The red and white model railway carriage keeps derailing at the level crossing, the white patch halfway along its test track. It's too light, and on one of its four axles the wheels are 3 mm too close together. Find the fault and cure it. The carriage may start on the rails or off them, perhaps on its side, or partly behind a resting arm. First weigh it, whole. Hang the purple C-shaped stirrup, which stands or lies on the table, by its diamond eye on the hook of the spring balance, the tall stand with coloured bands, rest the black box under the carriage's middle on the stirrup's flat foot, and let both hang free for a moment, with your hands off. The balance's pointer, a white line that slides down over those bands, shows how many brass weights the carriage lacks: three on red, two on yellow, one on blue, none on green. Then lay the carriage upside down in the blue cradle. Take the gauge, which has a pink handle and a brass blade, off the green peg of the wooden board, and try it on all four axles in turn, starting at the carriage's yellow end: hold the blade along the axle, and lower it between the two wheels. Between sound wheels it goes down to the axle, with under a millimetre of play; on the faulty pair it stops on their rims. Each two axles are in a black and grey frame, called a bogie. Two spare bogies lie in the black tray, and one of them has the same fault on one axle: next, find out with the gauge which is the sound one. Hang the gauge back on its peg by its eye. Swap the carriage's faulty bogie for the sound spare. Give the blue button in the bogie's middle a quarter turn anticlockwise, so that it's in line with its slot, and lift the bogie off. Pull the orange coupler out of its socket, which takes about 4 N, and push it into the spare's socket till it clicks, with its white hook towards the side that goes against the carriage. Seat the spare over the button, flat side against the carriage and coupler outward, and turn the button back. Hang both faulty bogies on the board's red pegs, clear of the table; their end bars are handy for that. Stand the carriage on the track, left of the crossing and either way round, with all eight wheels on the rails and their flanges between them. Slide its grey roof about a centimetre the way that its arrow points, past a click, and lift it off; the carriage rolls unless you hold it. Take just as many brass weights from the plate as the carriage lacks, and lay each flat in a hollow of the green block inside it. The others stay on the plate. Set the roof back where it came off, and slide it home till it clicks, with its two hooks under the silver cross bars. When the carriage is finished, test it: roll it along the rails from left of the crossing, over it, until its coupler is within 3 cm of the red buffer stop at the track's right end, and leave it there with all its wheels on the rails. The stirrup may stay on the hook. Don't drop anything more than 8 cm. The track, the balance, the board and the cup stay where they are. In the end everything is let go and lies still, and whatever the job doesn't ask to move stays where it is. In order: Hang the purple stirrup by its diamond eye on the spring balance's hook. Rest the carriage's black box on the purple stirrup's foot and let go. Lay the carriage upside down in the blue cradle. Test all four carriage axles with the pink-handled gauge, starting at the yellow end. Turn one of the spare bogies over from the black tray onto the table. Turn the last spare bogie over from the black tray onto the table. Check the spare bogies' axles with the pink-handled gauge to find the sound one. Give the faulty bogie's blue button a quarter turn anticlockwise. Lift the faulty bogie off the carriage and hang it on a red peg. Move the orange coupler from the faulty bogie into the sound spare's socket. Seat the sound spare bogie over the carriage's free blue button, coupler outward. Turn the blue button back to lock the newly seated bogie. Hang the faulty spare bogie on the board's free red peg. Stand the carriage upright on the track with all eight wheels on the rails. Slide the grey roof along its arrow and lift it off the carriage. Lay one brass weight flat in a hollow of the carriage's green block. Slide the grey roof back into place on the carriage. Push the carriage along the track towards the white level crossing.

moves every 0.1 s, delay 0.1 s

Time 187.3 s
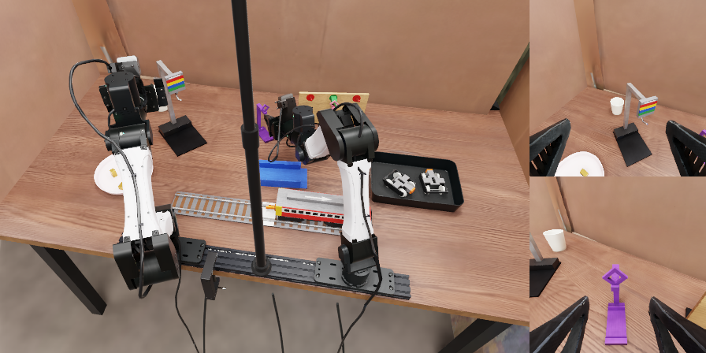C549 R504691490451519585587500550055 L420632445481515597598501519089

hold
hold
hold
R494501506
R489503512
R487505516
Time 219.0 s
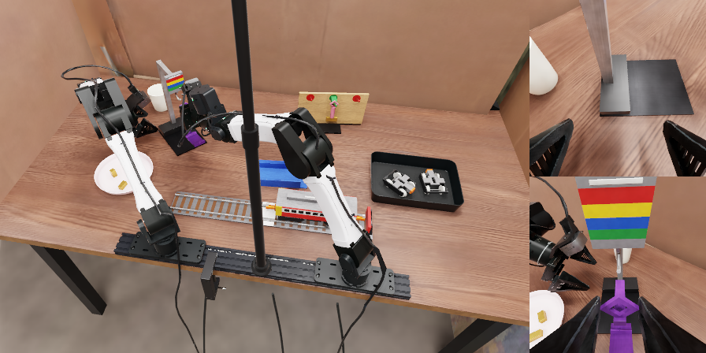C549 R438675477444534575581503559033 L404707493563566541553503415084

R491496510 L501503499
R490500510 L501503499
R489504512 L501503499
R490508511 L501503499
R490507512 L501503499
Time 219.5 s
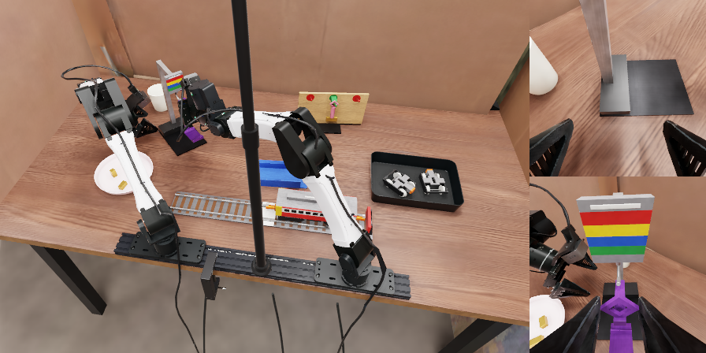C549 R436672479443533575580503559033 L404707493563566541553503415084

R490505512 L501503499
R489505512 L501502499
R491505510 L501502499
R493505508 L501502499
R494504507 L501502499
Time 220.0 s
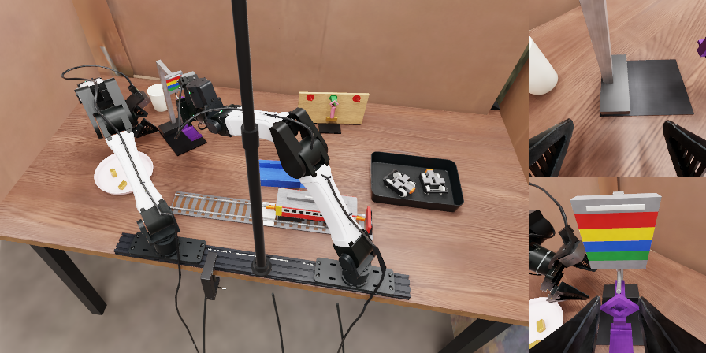C549 R435672480443534575580503559033 L404707493563566541553503415084

R494504507 L501502499
R494504507 L501502499
R494504507 L501502499
R496504505
R498503503
R499503501
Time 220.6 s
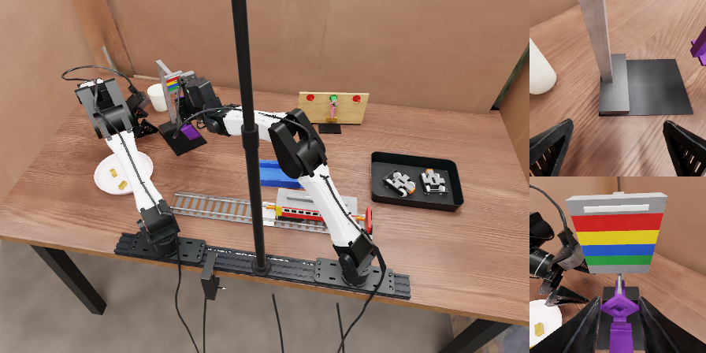C549 R433673482443533575580503559033 L404707493563566541553502415084

R499503501
R499503500
R499503500
R500503500
R500502499
R500502499
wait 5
R500502500
hold
R500502500
R500502500
hold
R498502503
R496501506
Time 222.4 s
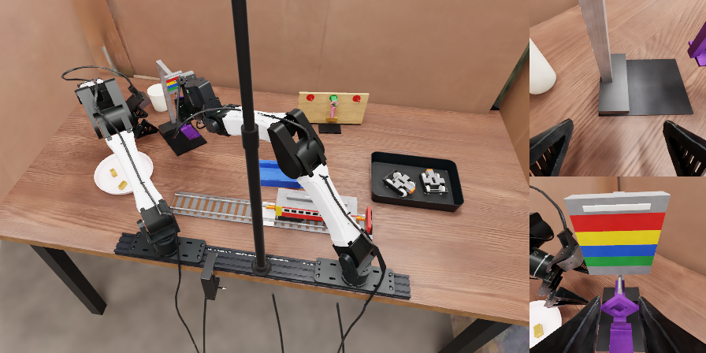C549 R433673482443533575580503559033 L404707493563566541553502415084

R493501509
R493498510501500501490
R493495512503501503490
R493496512504500503490
R495503509503500502490
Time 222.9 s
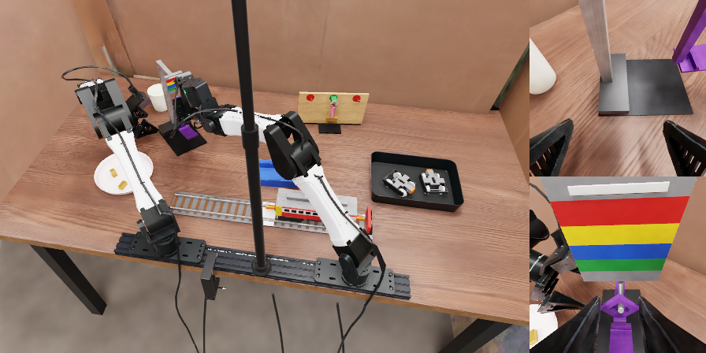C549 R430676486443532576580503559033 L404707493563566541553502415084

R498508506
R499509503
R500509502
R501509500
R501512500
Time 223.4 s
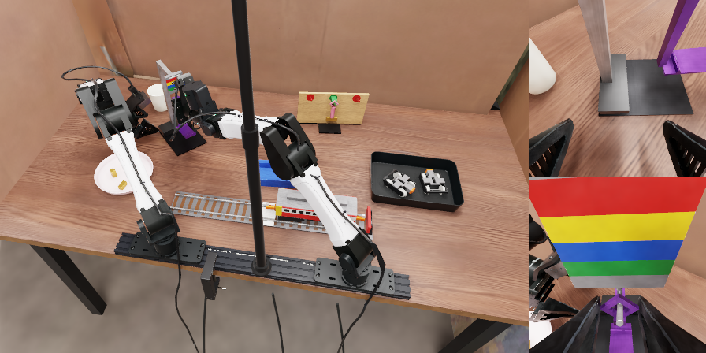C549 R429677488442528577581503559033 L404707493563566541553502415084

R501513500500500499490
R501514499
R502516499501500499490
R502511499
R501505500500500499490
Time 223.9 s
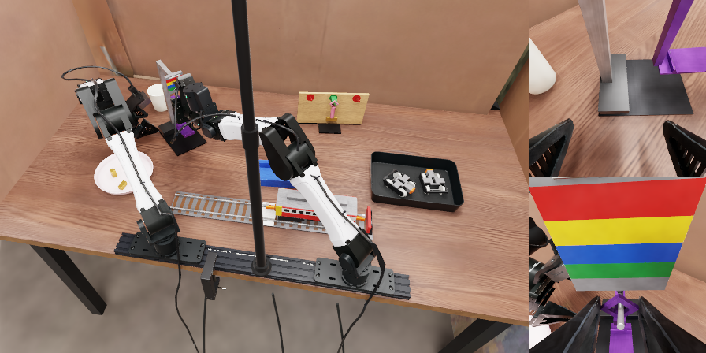C549 R429676488442524577580503560033 L404707493563566541553502415084

R501504500
R501504500
R501504500
R501504500
R501504500
R501504500
R501504500
R501504500
R501504500
R501504500
R501504500
R501503500
R500503500
R500503499
R500502499
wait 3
R500501499500500500522
R500501500500500500522
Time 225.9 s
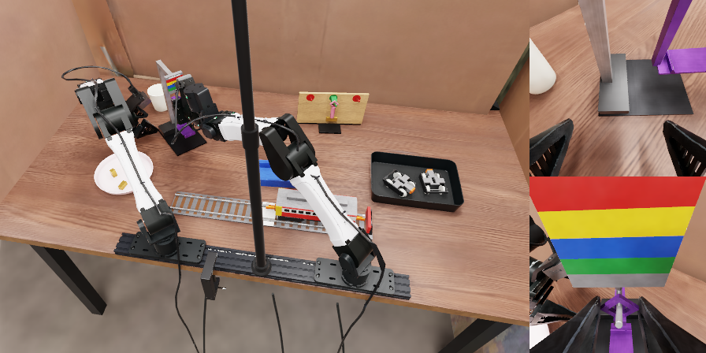C549 R429677488442525577580503559035 L404707493563566541553502415084

R500501500500500500519
hold
hold
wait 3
R502485493502500502500 L508499494500502501506
R503473485503499503500 L517498488501505501506
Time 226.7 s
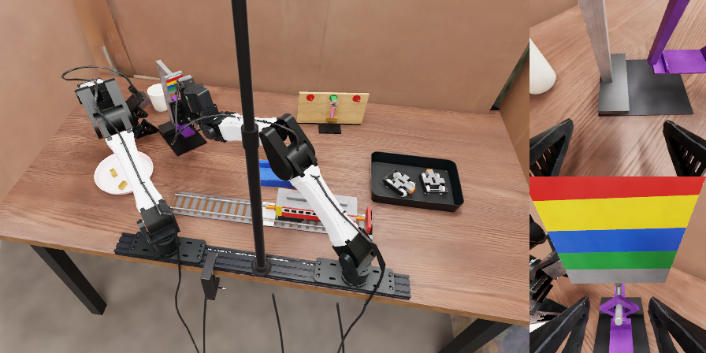C549 R429678488442525577580503559054 L404708492564566540553501415086

R505466483503499503500 L519495486502505501500
R508455480504499505500 L522483483505507503500
R509450476506499506500 L524475479507508504500
R509457475504499505500 L525473476507508504500
R515468477503498503500 L525476474507508504500
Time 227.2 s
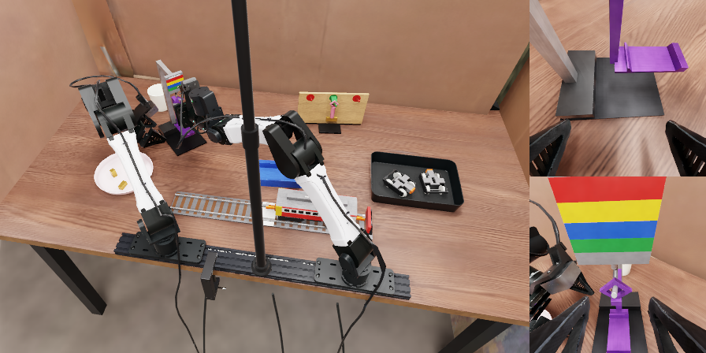C549 R434675483441524577580503560054 L414709482568565533547496412089

R523473480503497503500 L526480472506508504500
R529474482503496502500 L527481471506509503500
R521472487503497503500 L518484482506507504500
R527471493504493503500 L518484482506507504500
R533474493504488503500 L521484477505507503500
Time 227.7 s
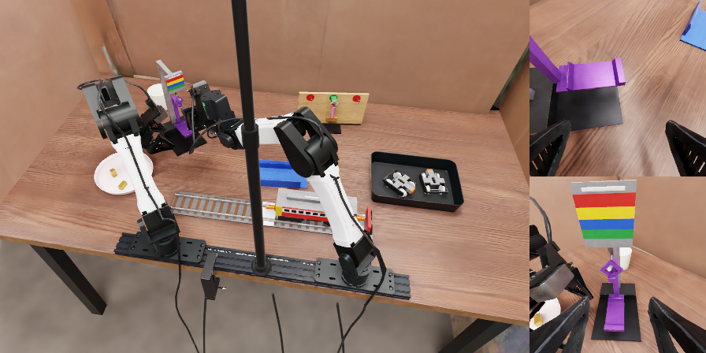C549 R443674477439524575578503562054 L424706471570565529540497409089

R540478492504483502500 L526483471505508503500
R541476491505481503500 L528482470506508503500
R537476487505479503500 L528483468505508502500
R534477484505477502500 L528485468505508502500
R533479482505477502500 L528486468504508502500
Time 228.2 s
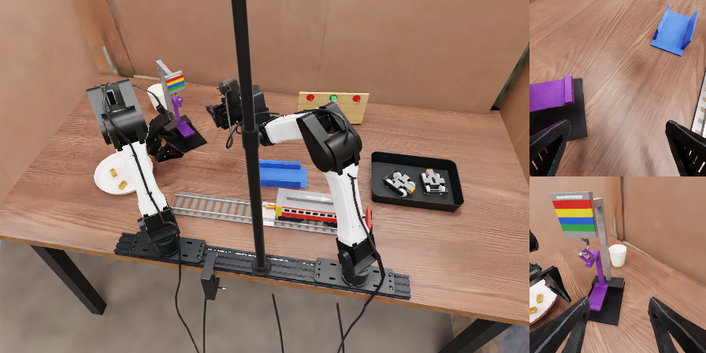C549 R462674478427522564567503574054 L435702458572565523532498405089

R533479481505476502500 L529486469503508502500
R534480481505476502500 L530487469503508502500
R519480482504481502500 L520490480503505501500
R519476482506481502500 L520491480503505501500
R523472483507480502500 L524492479502506501500
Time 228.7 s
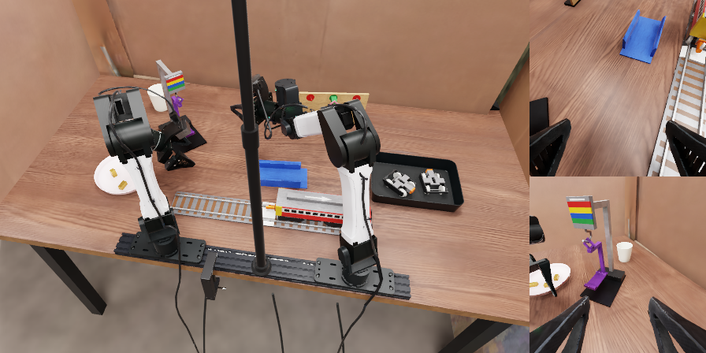C549 R477673477415520549550503586054 L446699447574565517524499403089

R530468484508478503500 L531491474503507501500
R524468489508484503500 L522492483503505501500
R521473488508483503500 L523493484502504501500
R522479489507481502500 L528494483502505500500
R529485490505479502500 L535494477502506500500
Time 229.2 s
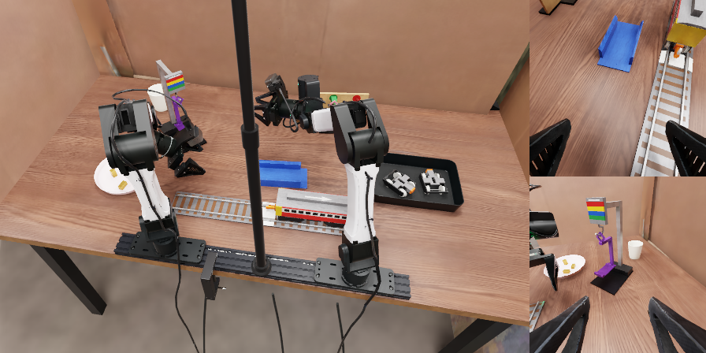C549 R489672475408520534536503593054 L456698438575566511515499401089

R522485494506485502500 L523494485501503500500
R514487494507486503500 L524495485500503500500
R508487492507487503500 L529497485500504500500
R510486494506488502500 L536498480500505500500
R509487495506491502500 L537498480499504500500
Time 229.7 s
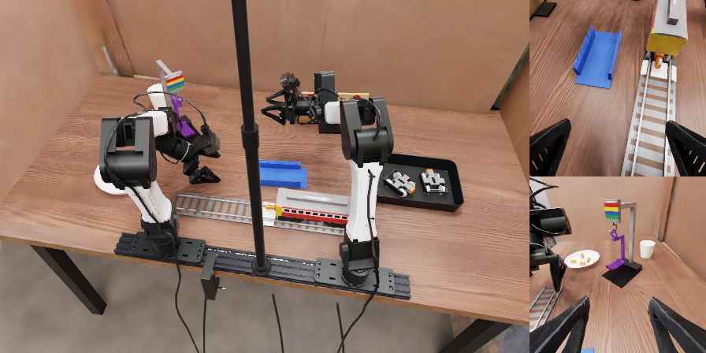C549 R498672473404519519520505598054 L471698430575566504504502400089

R504488496507494502500 L537498480498504501500
R499490495505495502500 L537499480497503501500
R497492496503497501500 L524499487
R497492497502497501500 L523500487496500501500
R498493497502498501500 L528501487498502501500
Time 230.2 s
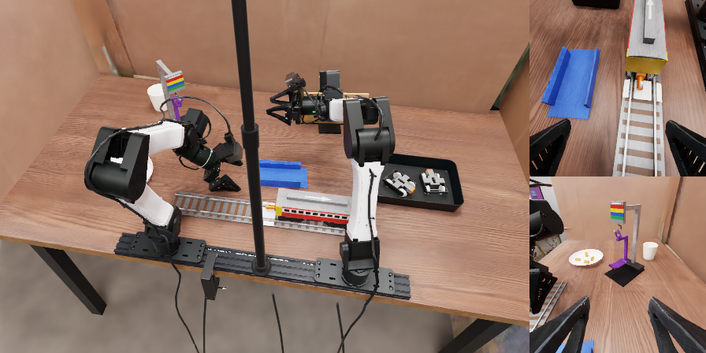C549 R501671473403517517518501598054 L485698423575566497495501400089

R497492497 L535502482498504501500
R498493497 L523502487497501502500
R498493497 L523502488497500502500
R498494498 L528502489499501502500
R498494499 L533502486499503501500
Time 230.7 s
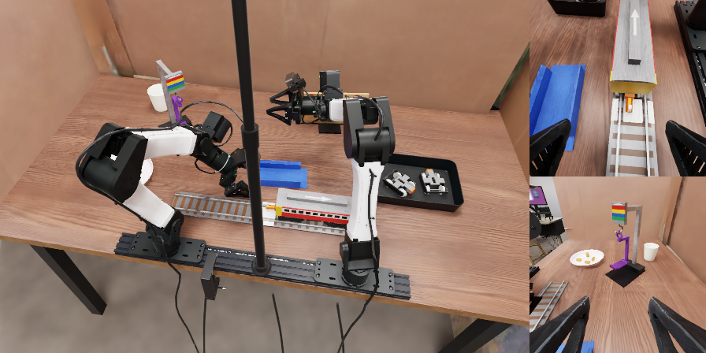C549 R501671472403517516517500599054 L497698418575566491487501401089

R498494499 L522502491
R498495500 L519503495499499501500
R499495500 L519502498
R499495500 L519503497501499500500
R499495500 L515503498
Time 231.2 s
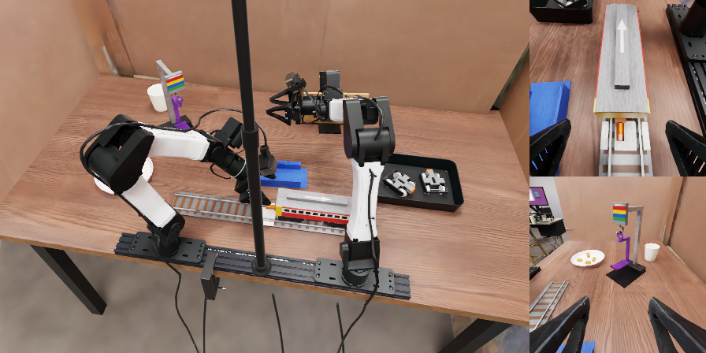C549 R500671472403516516516500599054 L508701413574566487482500402089

R499495500 L512502499501499500500
R499495500 L510503500
R500496500 L509503501
R500496500 L509502501
R500497500 L509502501
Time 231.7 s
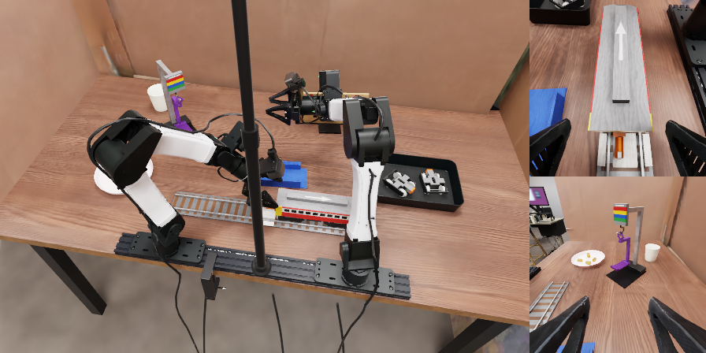C549 R500670472403516516516500599054 L512703412574566486482500402089

R500497500 L509502501502499499500
R500499500 L507501501
L503500501
hold
L502499501
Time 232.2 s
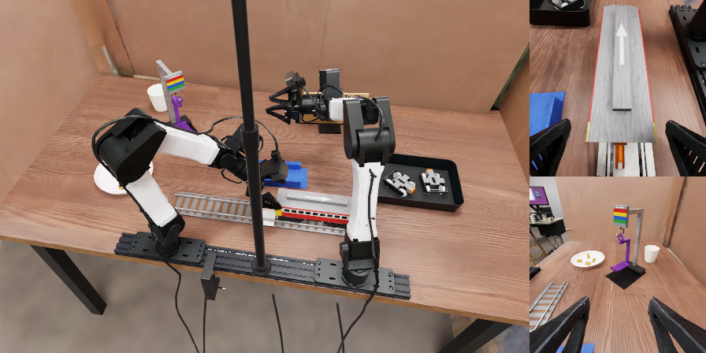C549 R500669472403516516516499599054 L514703412574565487482500402089

L502499501
L502499501
hold
hold
hold
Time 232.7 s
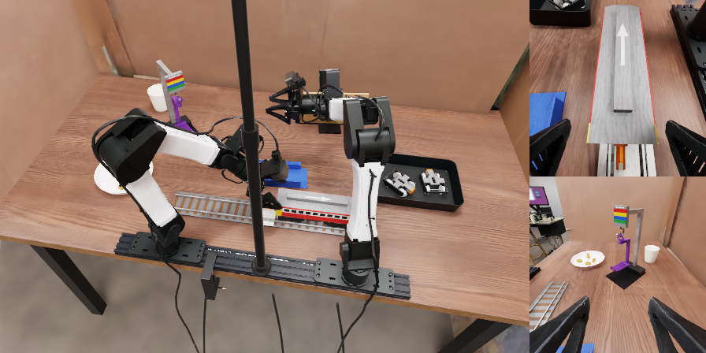C549 R500669472403516516516499599054 L514703412574566488483501401089

hold
hold
L506503498
L513508496
L516514494
L516519493499499502500
